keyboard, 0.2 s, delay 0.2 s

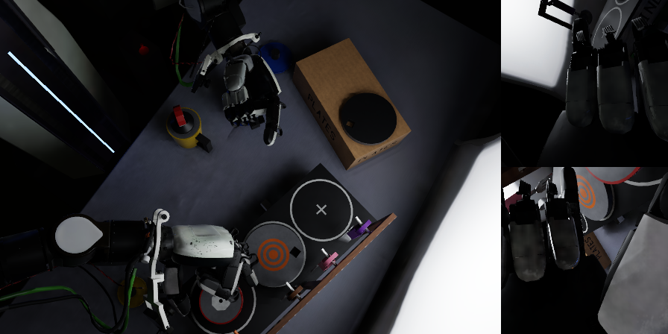R -51 694 -13, 10 97 -23, -93 1 -36, 90, tips 39 129 71, 43 9 79, 22 74 7, 36 73 -8, 46 74 -26. L -1 622 273, 44 -67 -61, 46 74 -49, 91, tips 43 -127 68, 42 -7 73, 24 -71 8, 36 -69 -6, 50 -67 -21. Camera 833, 0 96 28, 100 0 0

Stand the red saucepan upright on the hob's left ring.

R> d2 f7 s5 L> z4
